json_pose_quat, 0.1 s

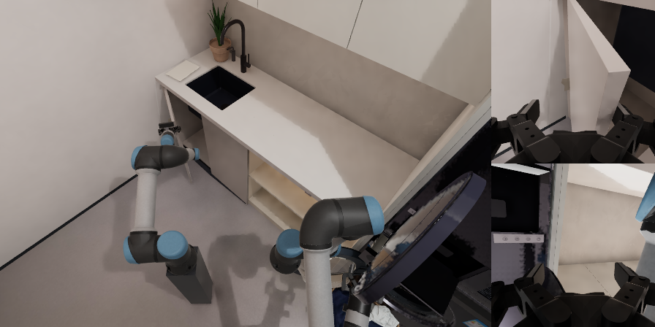R -135 -507 1049, 91 -39 11, 40 90 -15, 85. L 912 451 735, 87 17 -46, 19 -98 0, 85. Camera -414 -53 2114, 59 -1 -81, -1 -100 0
{"right": {"position": [-0.135, -0.507, 1.049], "rotation": [0.717, 0.082, 0.661, -0.206], "gripper": 0.085}, "left": {"position": [0.912, 0.451, 0.735], "rotation": [0.050, -0.852, -0.081, -0.515], "gripper": 0.085}}

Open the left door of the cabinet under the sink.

{"left": {"position": [0.907, 0.465, 0.743], "rotation": [0.058, -0.850, -0.093, -0.514]}}
